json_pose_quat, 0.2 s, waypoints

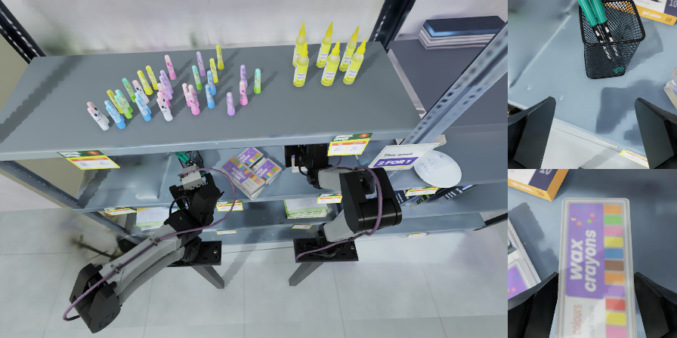R 362 -164 75, 86 22 -47, 23 -97 -2, 80. L 216 222 95, 89 35 -28, 37 -93 0, 86. Camera -199 15 880, 52 -1 -85, -3 -100 -1
{"right": {"position": [0.362, -0.164, 0.075], "rotation": [0.070, -0.852, -0.096, -0.510], "gripper": 0.080}, "left": {"position": [0.216, 0.222, 0.095], "rotation": [0.112, -0.785, -0.150, -0.590], "gripper": 0.086}}

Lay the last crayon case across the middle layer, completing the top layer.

{"right": {"position": [0.362, -0.118, 0.100], "rotation": [0.117, -0.828, -0.185, -0.516], "gripper": 0.065}, "left": {"rotation": [0.113, -0.785, -0.150, -0.590], "gripper": 0.087}}
